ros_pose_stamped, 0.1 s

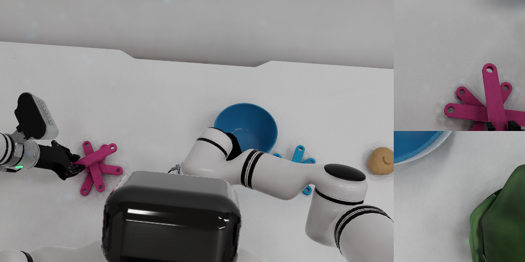R 292 51 36, 9 23 -97, -91 -37 -18, 44. L 342 270 77, 29 -40 -87, -81 -59 0, 21. Camera -74 -33 1055, 47 4 -88, 9 -100 0
right_pose: {position: {x: 0.2919, y: 0.0509, z: 0.0356}, orientation: {x: -0.826, y: 0.549, z: 0.025, w: 0.123}}
right_gripper: {position: 0.0436}
left_pose: {position: {x: 0.3416, y: 0.2697, z: 0.0767}, orientation: {x: 0.862, y: -0.437, z: 0.229, w: 0.116}}
left_gripper: {position: 0.0207}

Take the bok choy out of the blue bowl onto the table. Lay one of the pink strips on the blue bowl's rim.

right_pose: {position: {x: 0.2932, y: 0.0515, z: 0.0282}, orientation: {x: -0.824, y: 0.551, z: 0.025, w: 0.126}}
right_gripper: {position: 0.0224}
left_pose: {position: {x: 0.3415, y: 0.2698, z: 0.0767}, orientation: {x: 0.862, y: -0.436, z: 0.230, w: 0.116}}
left_gripper: {position: 0.0090}
